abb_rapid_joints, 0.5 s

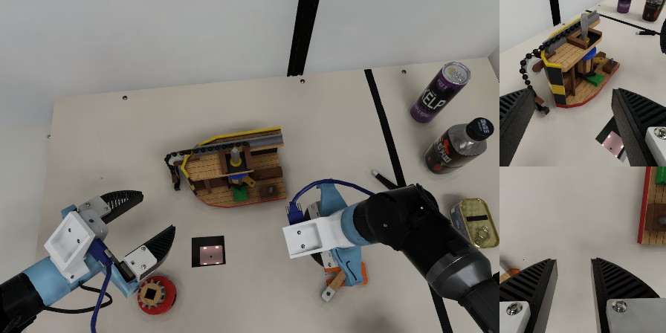R joints 15 78 -47 15 55 -90, 230 -165 85, 10 25 -96, 98 12 13, 31. L joints -5 70 -25 84 -43 -57, 282 104 157, 57 -72 -41, -78 -62 -1, 71. Camera 121 -39 710, 38 -4 -92, -11 -99 0
T_ROB_R: MoveAbsJ [15.4,78.1,-47.4,15.1,55.0,-89.6], vmax, fine, tool0;
T_ROB_R: g_MoveTo 31.4;
T_ROB_L: MoveAbsJ [-5.3,69.7,-25.0,84.1,-42.6,-57.0], vmax, fine, tool0;
T_ROB_L: g_MoveTo 70.6;

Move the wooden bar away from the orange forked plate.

T_ROB_R: MoveAbsJ [17.9,74.2,-40.8,5.8,58.7,-104.1], vmax, fine, tool0;
T_ROB_R: g_MoveTo 33.7;
T_ROB_L: MoveAbsJ [-5.3,69.9,-24.8,84.2,-42.5,-56.9], vmax, fine, tool0;
T_ROB_L: g_MoveTo 71.7;
